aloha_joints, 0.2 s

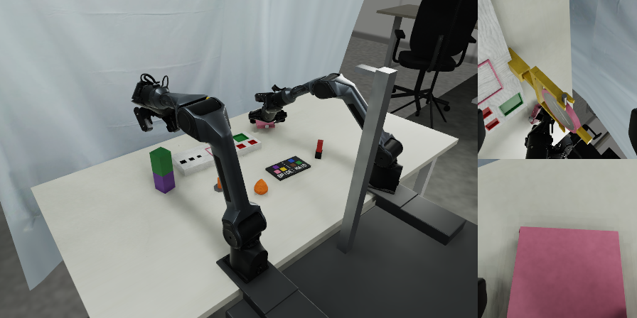R joints -14 139 -98 -58 34 87, 579 -256 31, 61 -35 -71, -49 -87 0, 99. L joints 4 113 -97 -52 58 -45, 505 206 222, 52 -60 -61, 75 -3 66, 95. Camera -481 634 722, 69 -48 -54, -58 -82 0
[0.062, 1.979, -1.691, -0.906, 1.012, -0.790, 0.95, -0.238, 2.423, -1.715, -1.014, 0.597, 1.510, 0.99]

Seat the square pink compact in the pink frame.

[0.062, 1.979, -1.691, -0.906, 1.012, -0.790, 0.96, -0.261, 2.484, -1.779, -1.023, 0.582, 1.496, 1.00]
